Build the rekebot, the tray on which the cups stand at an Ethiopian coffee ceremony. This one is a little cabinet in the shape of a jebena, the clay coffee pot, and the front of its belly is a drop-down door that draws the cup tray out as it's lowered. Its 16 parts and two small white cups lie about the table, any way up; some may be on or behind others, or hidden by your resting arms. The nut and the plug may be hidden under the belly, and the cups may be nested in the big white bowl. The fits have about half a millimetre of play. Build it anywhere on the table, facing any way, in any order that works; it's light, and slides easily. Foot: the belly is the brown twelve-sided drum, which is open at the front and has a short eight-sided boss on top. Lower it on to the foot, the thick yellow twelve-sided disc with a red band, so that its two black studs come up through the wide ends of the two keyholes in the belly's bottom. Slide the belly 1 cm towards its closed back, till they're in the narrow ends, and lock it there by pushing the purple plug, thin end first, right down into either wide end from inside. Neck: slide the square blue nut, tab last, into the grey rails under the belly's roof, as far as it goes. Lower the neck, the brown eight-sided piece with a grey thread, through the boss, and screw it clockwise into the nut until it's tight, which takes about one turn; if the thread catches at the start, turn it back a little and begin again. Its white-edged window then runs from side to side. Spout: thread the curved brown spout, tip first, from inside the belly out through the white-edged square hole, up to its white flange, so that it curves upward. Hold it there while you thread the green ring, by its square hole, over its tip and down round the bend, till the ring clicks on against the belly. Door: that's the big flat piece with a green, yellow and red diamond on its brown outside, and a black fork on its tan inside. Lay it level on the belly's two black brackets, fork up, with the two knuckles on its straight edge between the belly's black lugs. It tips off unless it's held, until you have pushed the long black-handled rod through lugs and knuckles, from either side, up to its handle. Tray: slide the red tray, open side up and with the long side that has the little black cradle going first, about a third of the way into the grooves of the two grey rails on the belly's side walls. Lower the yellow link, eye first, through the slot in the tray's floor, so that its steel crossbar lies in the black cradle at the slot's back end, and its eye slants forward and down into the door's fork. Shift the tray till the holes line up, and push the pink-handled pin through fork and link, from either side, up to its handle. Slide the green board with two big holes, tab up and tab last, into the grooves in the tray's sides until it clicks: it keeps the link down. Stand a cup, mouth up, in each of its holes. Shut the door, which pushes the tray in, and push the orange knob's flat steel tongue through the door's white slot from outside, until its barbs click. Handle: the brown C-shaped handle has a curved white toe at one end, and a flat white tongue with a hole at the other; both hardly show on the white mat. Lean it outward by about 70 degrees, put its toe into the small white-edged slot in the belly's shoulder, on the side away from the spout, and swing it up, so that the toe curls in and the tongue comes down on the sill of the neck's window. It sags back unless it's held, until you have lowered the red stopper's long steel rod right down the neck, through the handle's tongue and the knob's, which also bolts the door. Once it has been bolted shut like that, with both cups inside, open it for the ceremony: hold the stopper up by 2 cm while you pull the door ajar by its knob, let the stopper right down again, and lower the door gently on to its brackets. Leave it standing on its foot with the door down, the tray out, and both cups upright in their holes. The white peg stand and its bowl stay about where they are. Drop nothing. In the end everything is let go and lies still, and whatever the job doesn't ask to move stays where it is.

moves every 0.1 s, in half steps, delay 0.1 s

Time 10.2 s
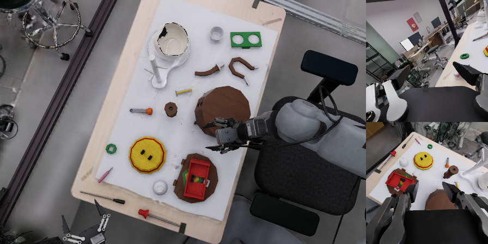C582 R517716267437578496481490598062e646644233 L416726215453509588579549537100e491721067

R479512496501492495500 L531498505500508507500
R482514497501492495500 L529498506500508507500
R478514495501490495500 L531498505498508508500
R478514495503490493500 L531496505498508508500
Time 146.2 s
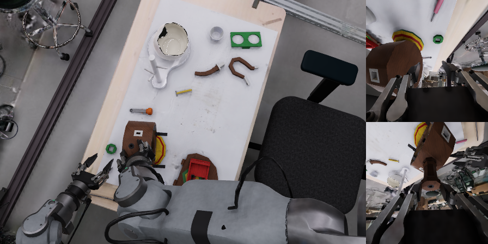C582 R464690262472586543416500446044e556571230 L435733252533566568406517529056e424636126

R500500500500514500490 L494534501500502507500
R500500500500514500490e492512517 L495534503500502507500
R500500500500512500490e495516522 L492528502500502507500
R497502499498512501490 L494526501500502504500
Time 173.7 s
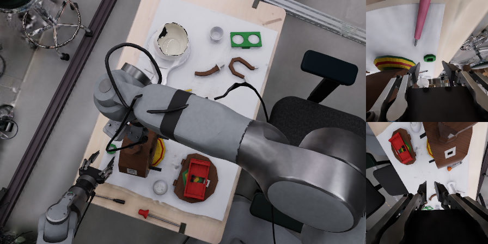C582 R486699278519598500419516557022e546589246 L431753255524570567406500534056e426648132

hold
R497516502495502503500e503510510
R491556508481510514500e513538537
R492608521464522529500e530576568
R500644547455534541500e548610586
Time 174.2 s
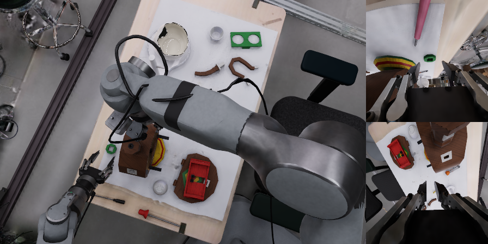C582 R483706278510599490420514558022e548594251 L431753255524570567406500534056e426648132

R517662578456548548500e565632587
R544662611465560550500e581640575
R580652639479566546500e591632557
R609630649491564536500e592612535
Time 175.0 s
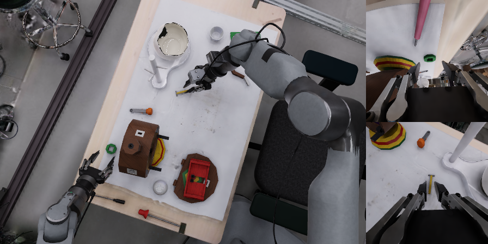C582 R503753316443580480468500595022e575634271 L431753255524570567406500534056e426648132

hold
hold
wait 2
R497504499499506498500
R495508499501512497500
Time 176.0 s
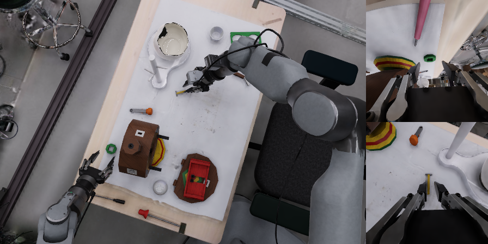C582 R502755316444582487477499597022e576631270 L431753255524570567406500534056e426648132

R496508498
R494508494499504498500
R495510496
R494508494499502498500
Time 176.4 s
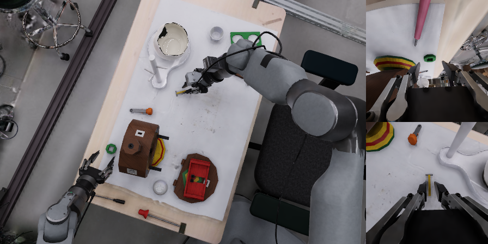C582 R501756316444582489480500598022e576631270 L431753255524570567406500534056e426648132

R493508497
R493508497
R496510498
R496510500
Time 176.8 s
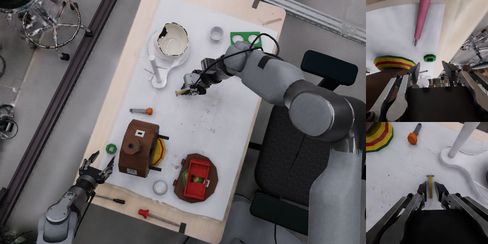C582 R500758315445583489481500598022e575631271 L431753255524570567406500534056e426648132

R493508500
R493508500
R493508500
R496506500
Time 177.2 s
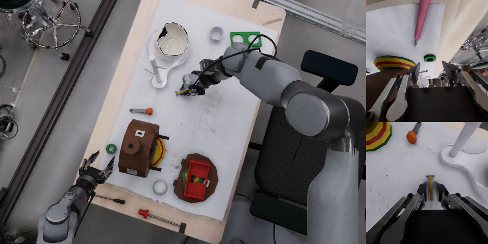C582 R499760315445583489481501598022e574633271 L431753255524570567406500534056e426648132

R498502501502500499478
R498500501502500499478
R499500498500500500488
hold
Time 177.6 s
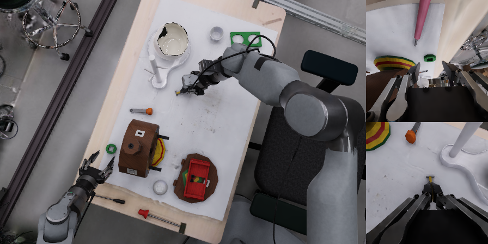C582 R498760315445583490481500598005e573633271 L431753255524570567406500534056e426648132

R500500500500500500495
R500500500500500500495
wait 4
R500490500
R500478500
R500470500
R502470499
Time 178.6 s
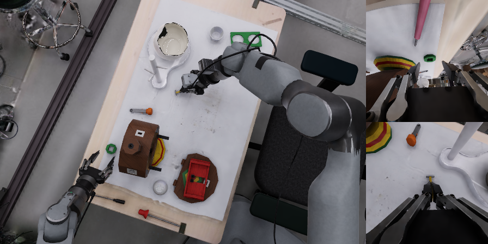C582 R498757315445583490481500598005e574631270 L431753255524570567406500534056e426648132

R502480499
R502492499
R503500498
R503502498
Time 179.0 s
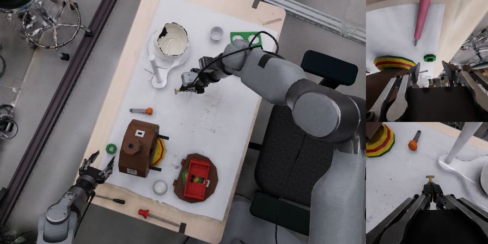C582 R498754315445583490481500598005e576628270 L431753255524570567406500534056e426648132

R503502498
hold
R518500491499498498495e515494498
R560500468500494493495e551482492
R598502434500490493495e594472485
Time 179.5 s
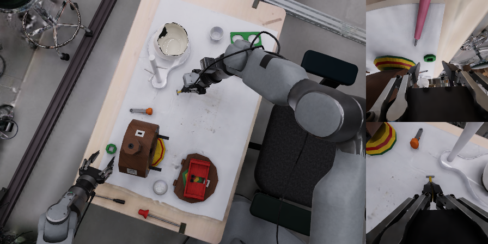C582 R502754314447584489479500598005e579628269 L431753255524570567406500534056e426648132

R599504393498484497495e618476475
R570504366497478502495e620492469
R531498366497478507495e601506469
R503494405498486508495e565508479
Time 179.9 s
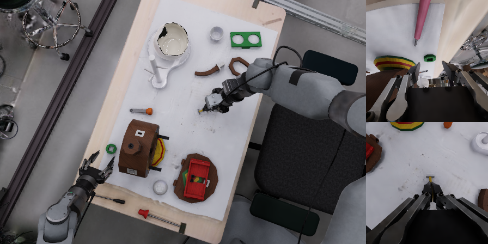C582 R521756293451586483467500594005e599624265 L431753255524570567406500534056e426648132

R492492456499494505495e525504492
R495494491
hold
hold
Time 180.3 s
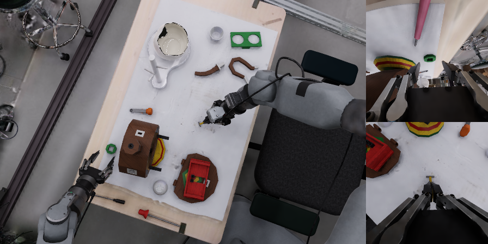C582 R520755285450584480463500593005e606625263 L431753255524570567406500534056e426648132

hold
R500504500
R500508500
R499510503
R498508504
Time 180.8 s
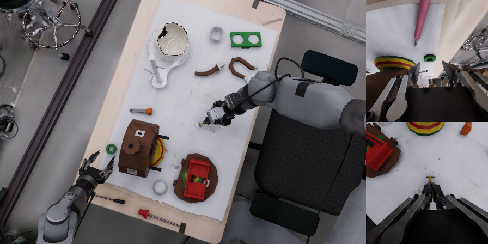C582 R521756284450584480463500593005e606626263 L431753255524570567406500534056e426648132

R498508504e505514501
R497506502e507514500
R498506501
R499506503
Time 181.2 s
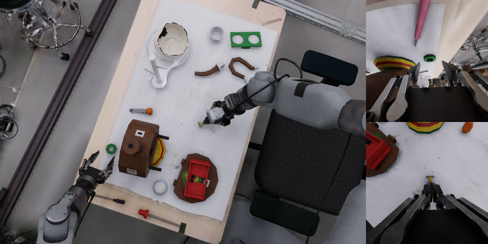C582 R521758284450584480463500593005e606628263 L431753255524570567406500534056e426648132

R499508503
R498508504
R497508502
R498506504
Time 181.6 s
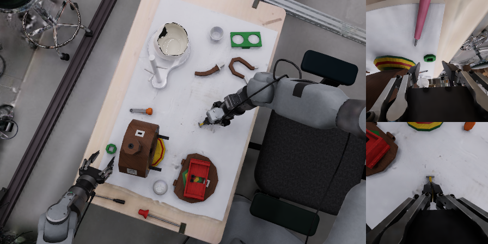C582 R521760284450584480463500593005e606628264 L431753255524570567406500534056e426648132

hold
hold
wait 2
R498498501500500500517
R500500500500500500517
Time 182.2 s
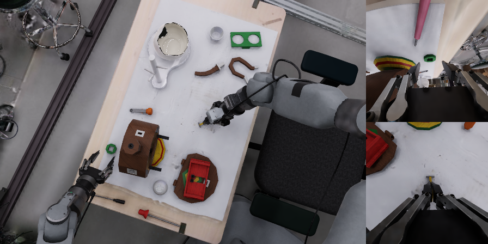C582 R521760285450584480463500593006e605628264 L431753255524570567406500534056e426648132

R500500500500500500514
R500500500500500500505
hold
hold
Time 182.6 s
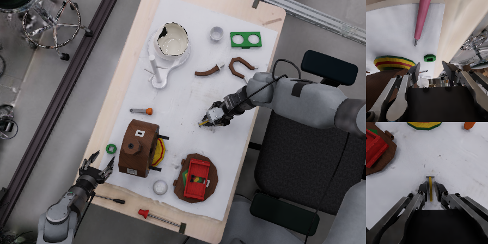C582 R521760285450584480463500593021e605628264 L431753255524570567406500534056e426648132

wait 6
R505490501
R510478505
R514474503
R514474503
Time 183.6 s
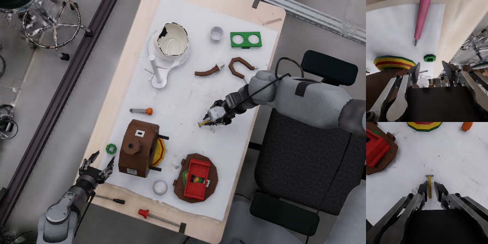C582 R522757286450584480463500593021e608628263 L431753255524570567406500534056e426648132

R510480501
R504478502498500501506e536518485
R502474499498500501506e542524481
R497468502
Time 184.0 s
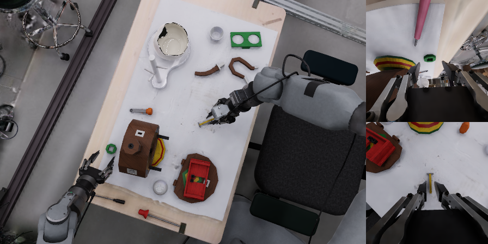C582 R525753286450584479463501593024e614629260 L431753255524570567406500534056e426648132

R497466499
R499468498
R498476497e528520485
R499490498e522522489
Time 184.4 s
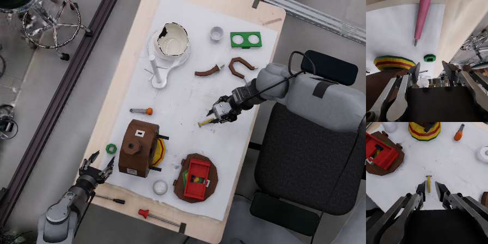C582 R525747287450584480463500593026e619630257 L431753255524570567406500534056e426648132

R495496496
hold
hold
R511504510502500496500e495494503
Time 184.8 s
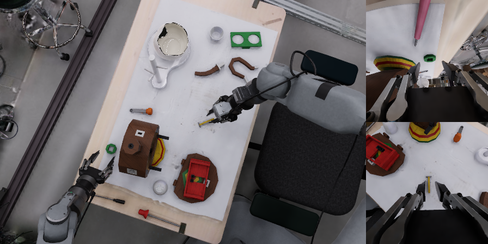C582 R524746287449584480463500593027e621632256 L431753255524570567406500534056e426648132

R538508543506500487500e484480508
R570512588512502477500e464466517
R589510626516502469500e442456524
R594502647519498462500e419458533
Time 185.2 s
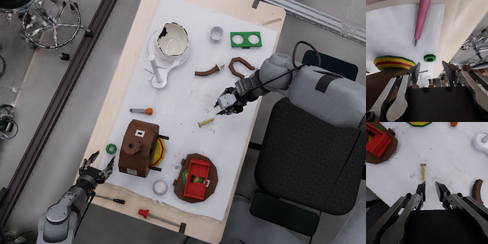C582 R534748298459590484463499593027e615628259 L431753255524570567406500534056e426648132

R582494654522496459500e399466538
R554488650520492460500e383482539
R521490630518488464500e375504536
R490500607515486467500e376522531
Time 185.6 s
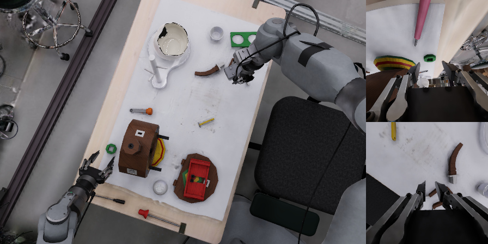C582 R547746327486599496458498591027e595622265 L431753255524570567406500534056e426648132

R471512576511486472500e384538524
R461522552506488480500e402544515
R465526531503490486500e426542510
R477518516502494492500e458528504
